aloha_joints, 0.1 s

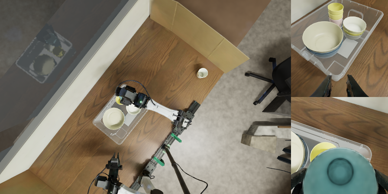R joints 13 112 114 -58 -3 -6, 488 -138 260, 53 17 -83, 31 -95 0, 77. L joints 21 72 62 -60 59 68, 281 208 260, 48 -73 -49, -83 -55 1, 20. Camera 307 -146 1443, 5 -6 -100, -79 -61 0
[0.359, 1.256, 1.082, -1.052, 1.033, 1.178, 0.22, 0.225, 1.948, 1.987, -1.007, -0.049, -0.103, 0.83]

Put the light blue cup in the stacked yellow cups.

[0.359, 1.256, 1.082, -1.052, 1.033, 1.178, 0.22, 0.289, 2.003, 2.055, -1.022, -0.015, -0.046, 0.72]
